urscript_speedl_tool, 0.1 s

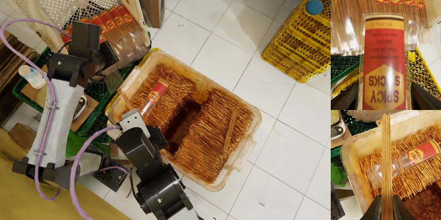R -74 604 92, -25 73 63, 87 -12 48, 11. L -205 637 337, 0 83 56, 88 -27 40, 53. Camera 925, -1 97 24, 100 1 0

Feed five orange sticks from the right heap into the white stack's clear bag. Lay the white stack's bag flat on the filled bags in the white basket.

speedl(in_tool([0.000, 0.000, 0.000, 0.00, 0.00, 0.00]), a=5) # right
rq_move(227) # right
speedl(in_tool([0.005, 0.021, -0.001, 0.03, 0.08, -0.10]), a=5) # left
rq_move(119) # left
